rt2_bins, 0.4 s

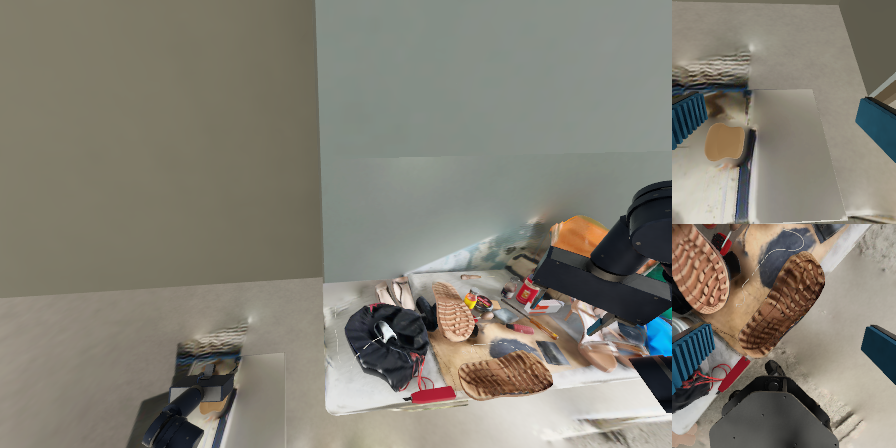R 471 -503 315, 12 -12 -98, -69 -72 0, 92. L 572 415 -137, 74 0 -68, 2 -100 3, 91. Base. Camera 145 1 758, 85 0 -53, 0 -100 0

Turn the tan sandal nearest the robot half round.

0 128 128 128 128 128 128 1 128 128 128 128 128 128 2 138 124 132
